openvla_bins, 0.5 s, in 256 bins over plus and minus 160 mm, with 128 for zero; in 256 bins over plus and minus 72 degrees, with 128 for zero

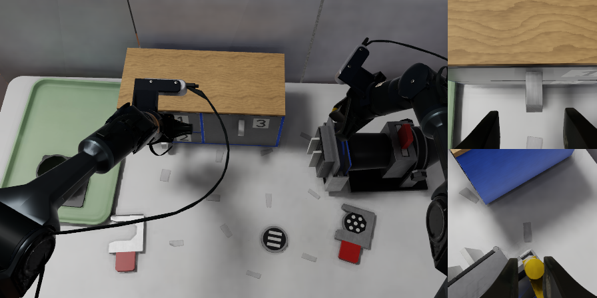R 233 -75 920, -40 12 91, 56 -75 35, 16. L -140 -46 929, 2 -6 100, 100 4 -2, 40. Camera 956, 0 -45 -90

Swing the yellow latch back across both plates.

129 128 128 128 128 128 38 128 128 128 128 128 128 101
